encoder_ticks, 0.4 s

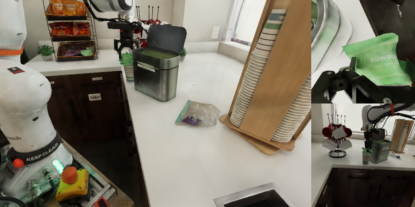R joints 8 14 7 -102 -5 105 -7, 553 140 148, -19 -9 -98, -41 91 0, 79. Camera -64 -502 406, 69 49 -54, 58 -81 2
2143,2204,2133,886,1996,3239,1966,79

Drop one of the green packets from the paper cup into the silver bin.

2143,2207,2133,890,1996,3239,1966,75
